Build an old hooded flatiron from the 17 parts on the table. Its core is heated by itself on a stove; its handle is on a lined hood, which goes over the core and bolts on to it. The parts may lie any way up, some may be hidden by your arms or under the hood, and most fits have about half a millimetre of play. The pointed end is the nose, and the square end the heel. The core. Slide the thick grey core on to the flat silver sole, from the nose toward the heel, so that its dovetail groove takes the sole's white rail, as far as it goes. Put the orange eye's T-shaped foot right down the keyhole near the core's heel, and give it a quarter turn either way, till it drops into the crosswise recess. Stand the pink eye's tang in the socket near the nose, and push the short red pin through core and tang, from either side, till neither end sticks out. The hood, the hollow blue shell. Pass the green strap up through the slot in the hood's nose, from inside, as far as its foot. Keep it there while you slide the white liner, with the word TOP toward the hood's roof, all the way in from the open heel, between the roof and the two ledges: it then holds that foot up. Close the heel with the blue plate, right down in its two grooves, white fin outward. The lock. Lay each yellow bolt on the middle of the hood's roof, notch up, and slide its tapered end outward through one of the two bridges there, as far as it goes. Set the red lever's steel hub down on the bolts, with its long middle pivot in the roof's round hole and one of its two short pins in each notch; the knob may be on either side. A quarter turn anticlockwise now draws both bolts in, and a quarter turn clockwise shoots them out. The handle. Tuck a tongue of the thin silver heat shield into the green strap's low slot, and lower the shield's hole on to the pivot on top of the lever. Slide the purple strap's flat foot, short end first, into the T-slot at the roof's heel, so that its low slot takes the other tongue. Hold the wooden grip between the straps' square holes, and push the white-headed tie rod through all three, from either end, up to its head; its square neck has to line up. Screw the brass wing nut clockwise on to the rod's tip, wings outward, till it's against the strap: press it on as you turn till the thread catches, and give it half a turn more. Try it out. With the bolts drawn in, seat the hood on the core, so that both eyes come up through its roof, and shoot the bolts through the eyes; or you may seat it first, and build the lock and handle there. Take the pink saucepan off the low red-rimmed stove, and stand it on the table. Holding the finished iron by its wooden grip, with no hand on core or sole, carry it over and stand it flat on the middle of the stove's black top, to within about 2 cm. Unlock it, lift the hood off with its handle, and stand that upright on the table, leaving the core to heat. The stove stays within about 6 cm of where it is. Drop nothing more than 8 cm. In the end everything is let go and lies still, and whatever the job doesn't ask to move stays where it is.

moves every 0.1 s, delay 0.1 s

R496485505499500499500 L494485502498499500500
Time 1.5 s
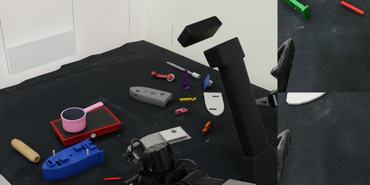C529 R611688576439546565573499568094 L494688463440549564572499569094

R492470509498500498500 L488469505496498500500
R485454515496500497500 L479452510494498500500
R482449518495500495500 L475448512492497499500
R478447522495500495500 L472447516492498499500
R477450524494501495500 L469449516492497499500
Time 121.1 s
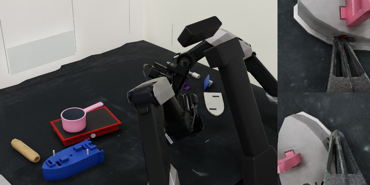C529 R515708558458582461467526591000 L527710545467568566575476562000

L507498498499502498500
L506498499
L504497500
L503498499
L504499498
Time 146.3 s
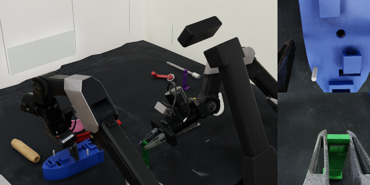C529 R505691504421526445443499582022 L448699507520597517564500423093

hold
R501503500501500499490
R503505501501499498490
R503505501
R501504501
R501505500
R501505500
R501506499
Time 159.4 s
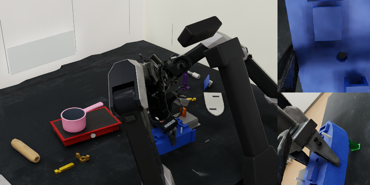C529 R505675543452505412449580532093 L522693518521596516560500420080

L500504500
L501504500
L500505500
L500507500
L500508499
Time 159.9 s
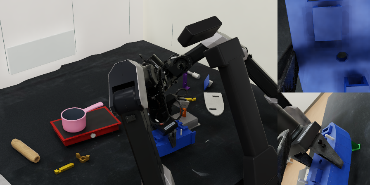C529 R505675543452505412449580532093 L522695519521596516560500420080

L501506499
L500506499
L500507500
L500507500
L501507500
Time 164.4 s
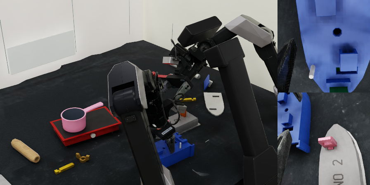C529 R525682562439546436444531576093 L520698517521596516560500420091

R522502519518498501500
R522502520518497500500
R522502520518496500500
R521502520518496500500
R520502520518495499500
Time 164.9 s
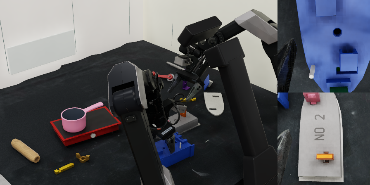C529 R536685571442565451438505578093 L520698517521596516560500420091

R521501520517494498500
R521502520517493498500
R520502521517493498500
R520502520516492497500
R520502519515491495500
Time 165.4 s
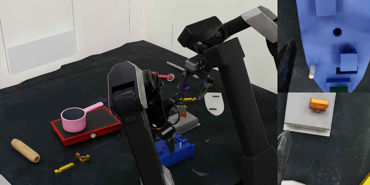C529 R547688581452581466427485567093 L520698517521596516560500420091

R520503519515491495500
R519504520514490495500
R520504520514490494500
R520504520513490493500
R520504519512489492500
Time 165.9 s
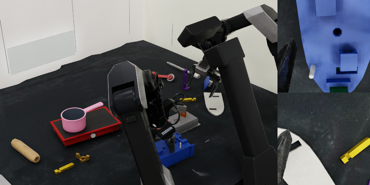C529 R559691591468593482413479545093 L520698517521596516560500420091

R520504519511488492500
R519505519510488491500
R520506519509488490500
R519506519509487490500
R518507517508487490500
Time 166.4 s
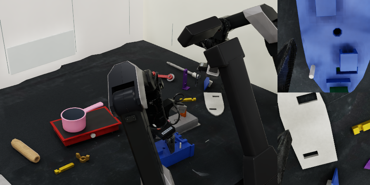C529 R569693600487599494402488519093 L520698517521596516560500420091

R516507515506488490500
R510505509503493493500
R505509506502498497500
R504512504501498498500
R505513503
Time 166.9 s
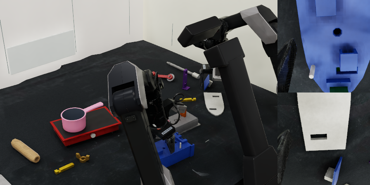C529 R573696604496600499400497506093 L520698517521596516560500420091

R504511502
R503510502501499499500
R503509502
R504508502500499498500
R504508502
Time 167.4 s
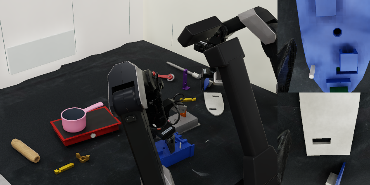C529 R575700605498600500400498504093 L520698517521596516560500420091

R503508501
R502505500
R501502500
hold
hold
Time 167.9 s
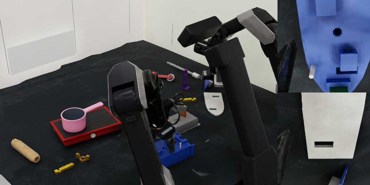C529 R575702606499600500400499504093 L520698517521596516560500420091

R501510500501499499500
R501517500
R501519497
R501512497
R500509498
R500509499
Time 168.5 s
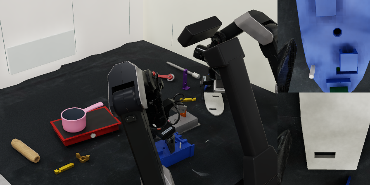C529 R575708606499600501400499503093 L520698517521596516560500420091

R500510499
R501509499
R500508499
R500508498
R500508499
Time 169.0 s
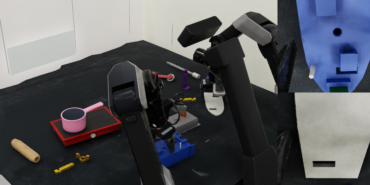C529 R575712606499600501400499503093 L520698517521596516560500420091

R501505499499500500463
R500504499499500500463
R502503498499500499476
R502503498499500499485
R502503498499500499485
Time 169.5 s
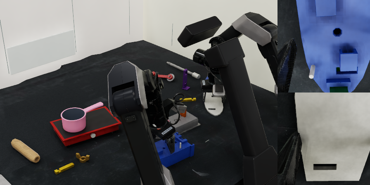C529 R575712606498600501400498503072 L520698517521596516560500420091

R502503498499500499485
R502503498
R502503498
R502503498
R502503498
R502503498
R502503498
R502503498
R502503498
R500488495 L492491494500496497460
R499473493 L485481488499492494460
R487462483497502504490 L477470485499487492460
R473456475496503511490 L475464485500484490466
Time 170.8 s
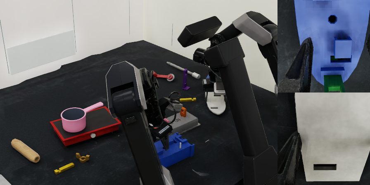C529 R576708603501600497400501505072 L517694513526596514565494424051

R471464470495502512490 L480469489500485491478
R474473472495502510490 L485475493500487493492
R477479474495502509490 L490481495500489493500
R476482473495502509490 L492485498500489493500
R476483472495502510490 L494486499499489493500
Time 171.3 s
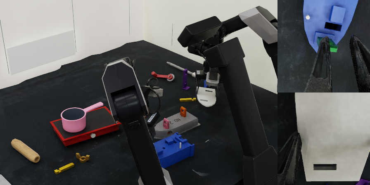C529 R563695589486598488402487513072 L510682509537591519579480442024

R475484472495502510490 L495487500499489494500
R476484472495503509490 L496488501499489493500
R476484470494502509490 L497488502500489493500
R477485471494502510490 L497489502499489493500
R476486471495502510490 L498489502499489493500
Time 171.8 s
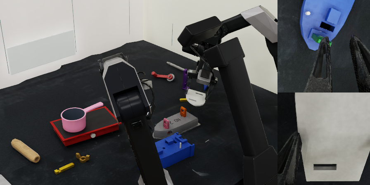C529 R550689576470594481406474521072 L508677509544587524585468459024

R477486470495502509490 L498490503499489493500
R478486471494502508490 L498490502500490493500
R478488471494502509490 L498490502499490493500
R476490470494503509490 L497489502499489493500
R478492469494502508490 L497490503499489493500
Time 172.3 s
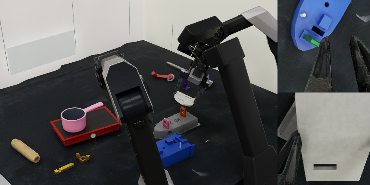C529 R540685564457587475411464529072 L508673510549582529587457475024

R477497469494502508490 L497490502499489493500
R477502469494502508490 L498489503500489493500
R478505469494502508490 L498489503500489494500
R488504481497501505490 L498488504500488492500
R497501492 L498487504499486490500
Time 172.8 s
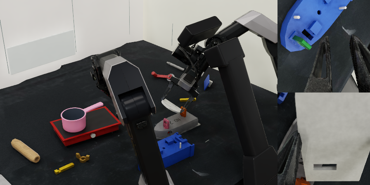C529 R528685550445578470418456537072 L507669511553576536583445494024

R499497498 L500488506499484490500
R498495499 L503489508499485490500
R498495499 L508493511499486490500
R499496499 L511498514499485490500
R499497499 L515503517499486490500
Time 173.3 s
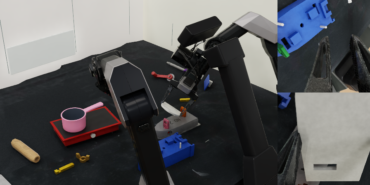C529 R528686549445578469418456536072 L509664516555568549569431519024

R499497500 L517506517499487491500
R500497500 L513505511499492494500
L511507507500498497500
L509508509500499499500
L509510509
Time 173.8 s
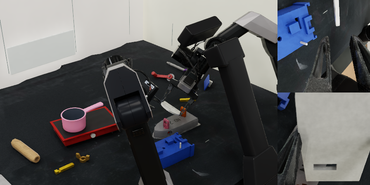C529 R528685549444577469418456536072 L515666523553563557557424530024

L508509508499499499500
L507509506
L506508505
L506507505
L505507505499499499500
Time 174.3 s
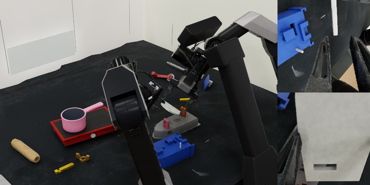C529 R528685549444577469418456536072 L518668526553562558556423531024

L505507505
L504507503
L503505501
L502504500
L501503500
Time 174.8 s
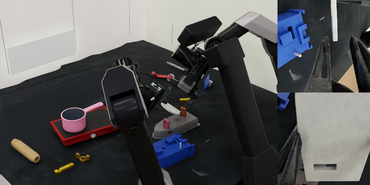C529 R528685549444577469418456536072 L520670527553562558555423532024

L501503500
L501503500
L501503500
L501502500
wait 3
L504505503
L507509506500499499500
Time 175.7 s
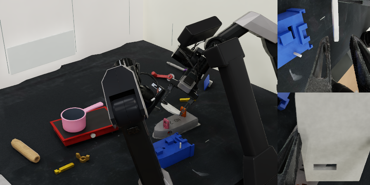C529 R528685549444577469418456536072 L520671528553562558555423532024

L509512505
L506509503
L505506503
L504505504
L505505504
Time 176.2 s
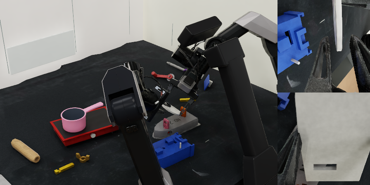C529 R528685549444577469418456536072 L523674530553562558554423533024

L504506504
L503504503
L503504503
L503503503
L502503502500500500476
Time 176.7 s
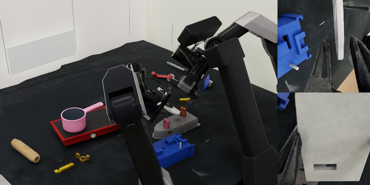C529 R528685549444577469418456536072 L525676532553562558554423533024

L501502500500500500476
L500500500500500500490
L500500500500500500495
L500500500500500500495
L500500500500500500495
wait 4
R500500500500500500516
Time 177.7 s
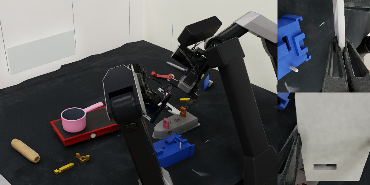C529 R528685549444577469418456536072 L525677532553562558554423533006

R500500500500500500516
R500500500500500500511
hold
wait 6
R504493504
R509486508
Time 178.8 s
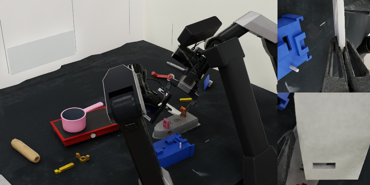C529 R528685549445578469418456536086 L525677532553562558554423533006

R514476512
R516469513
R510478510
R503488507
R501498503
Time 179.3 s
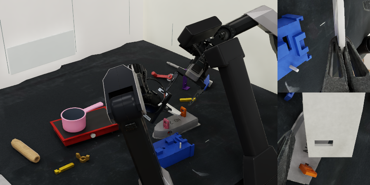C529 R534676552444577469418455536086 L525677532553562558554423533006

R500501502
R500501502
R500501502
hold
hold
hold
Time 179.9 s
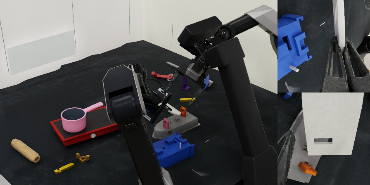C529 R534676553444577469418455537086 L525677532553562558554423533006

R500500500497504498500 L489497490503503503495
R500501500494507496500 L478494480506505506495
R500501500496505497500 L480493483504502504495
R500501501496506496500 L480489483506503505495
R500501501493509494500 L476489479508506507495
R500500501493509495500 L472489478508504508495
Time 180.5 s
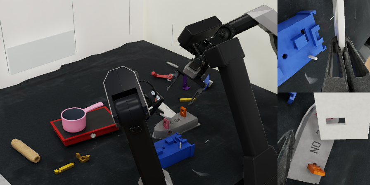C529 R534676553446578468421465551086 L516676524553562558564426519006

R500500501492511494500 L472487478510505509495
R500501501491513493500 L471487477512507511495
R500501501494508496500 L480491485508504507495
R500501501494508495500 L484492488507504507495
R501500501491512493500 L483492487510508511495
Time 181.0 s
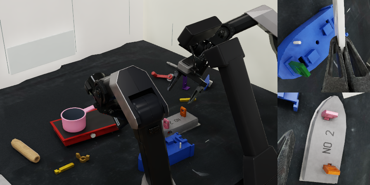C529 R535676553447578468429479567086 L505672516551559562575434501006

R500500501490514492500 L482494489511507512495
R500501501490514492500 L486495493512507512495
R500501501490514492500 L491497496511508513495
R500501501490514492500 L494497498511508513495
R500500501490514492500 L496497500512508513495
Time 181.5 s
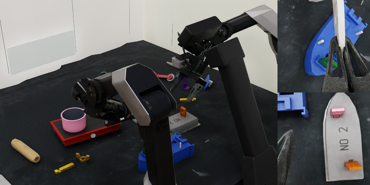C529 R535676554449579466447502585086 L498670513549557566586454476006

R500500501490514491500 L497498501512508513495
R500500501491514491500 L498499500511508513495
R500501501491514492500 L498499500511508513495
R501501501491514492500 L498499500511508513495
R501501502491514492500 L498499500511508513495
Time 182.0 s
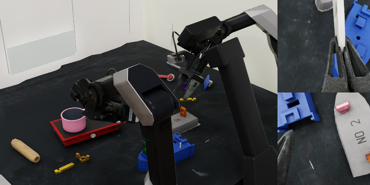C529 R535676555451580465475526593086 L496670514546554571588486454006

R500501501490514492500 L497499501511507513495
R500501501490514491500 L497499501511507514495
R500501501491514491500 L498499500510508514495
R500500501491515491500 L499499500510508514495
R500500501491515491500 L498499501510507514495
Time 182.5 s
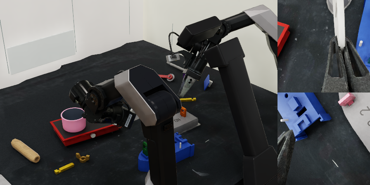C529 R536676555454580463506545589086 L495670515543551574579518442005

R500500502491514492500 L498499500510507514495
R500501502491514492500 L498498500511507514495
R501501501491514491500 L498499500510507514495
R501501501491514491500 L498500500510507515495
R500501501492514491500 L498499500510507515495
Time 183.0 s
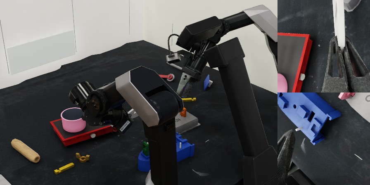C529 R536676556455581461533555577086 L494669516541548578564546438005

R500501501492515490500 L499499501510507515495
R500501501492514491500 L500499502510507515495
R500501501492514491500 L502500503509507515495
R500501501491515491500 L503501505509507515495
R500500501491514491500 L507503509509506515495
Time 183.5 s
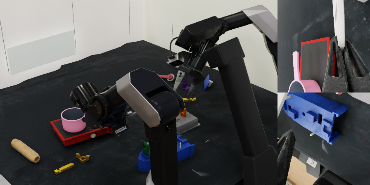C529 R537676557458581459563558552086 L493669518538544581537573443005

R501500502492514491500 L511504512509506515495
R500501502492515491500 L518506517509507516495
R500501501492514490500 L521507521509507516495
R500501501493513491500 L525509523508507514495
R499501501493512492500 L526512525506506512495
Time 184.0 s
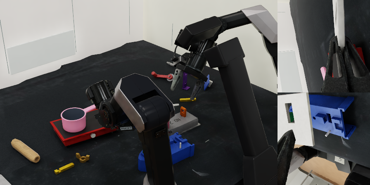C529 R537676557460581458582553524086 L501671527534540585507589455005

R500501500495509494500 L522511520504505508495
R500501501496508495500 L522511520504505508495
R500501500495508494500 L522511522504504509495
R500500501496508495500 L522511521503504508495
R500501501497506496500 L518511517502504506495
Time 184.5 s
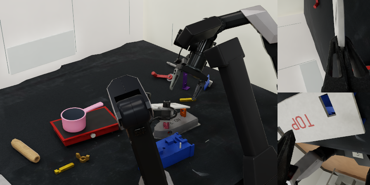C529 R538676557461581457588546507086 L511674536533538587490592463005

R500501501495509494500 L511508509500502503495
R500500501493514491500 L504505503
R500501501492515490500
R501501501492514490500
R501501502492514490500
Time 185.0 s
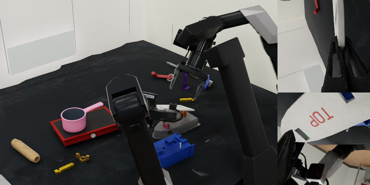C529 R538676558463581455593531480086 L515677539533539586486592464005

R500501501493515490500
R500501501493515490500
R500501501493514490500
R500501502493514490500
R500501501493514490500
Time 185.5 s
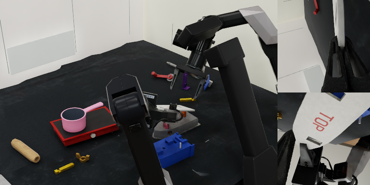C529 R539676558464581454588513455086 L515677539533539586486592463006

R500501501493514490500
R500500501492514490500
R500501501493515490500
R500502501493515489500
R498506498495509493500
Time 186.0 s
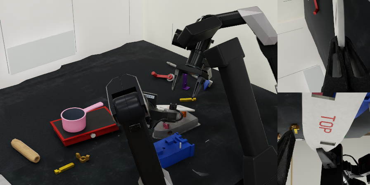C529 R540676559466580451571488431086 L515677539533539586486592463006

R496509496498504497500
R496509495499503498500
R499509494499502497500
R498508494
R498508494499501498500
